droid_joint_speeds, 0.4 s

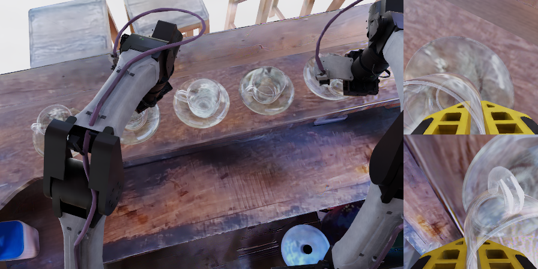R joints -16 123 105 -66 1 -95, 424 -363 223, 11 -4 -99, 98 -18 11, 5. L joints -21 129 109 -67 -21 -57, 437 135 205, 17 33 -93, 61 -78 -17, 8. Camera 50 17 940, 36 -3 -93, -8 -100 0

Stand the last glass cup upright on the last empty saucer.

[0.02, 0.10, 0.03, 0.06, -0.01, 0.01, 1.00, 0.00, 0.00, 0.00, 0.00, 0.00, 0.00, 1.00]
